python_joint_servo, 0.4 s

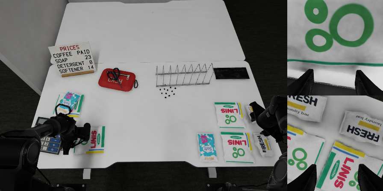R joints -26 89 -57 -11 54 51, 258 -470 143, 7 -21 -98, -94 -33 0, 51. L joints -2 102 -37 27 34 61, 238 355 22, 0 27 -96, -100 -5 -1, 52. Camera 14 -7 861, 48 2 -88, 0 -100 -2
right.servo_j([-0.445, 1.557, -0.998, -0.199, 0.948, 0.889])
right.gripper.move(0.051)
left.servo_j([-0.033, 1.773, -0.643, 0.477, 0.592, 1.072])
left.gripper.move(0.052)

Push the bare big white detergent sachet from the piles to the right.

right.gripper.move(0.052)
left.servo_j([-0.034, 1.810, -0.640, 0.519, 0.565, 1.027])
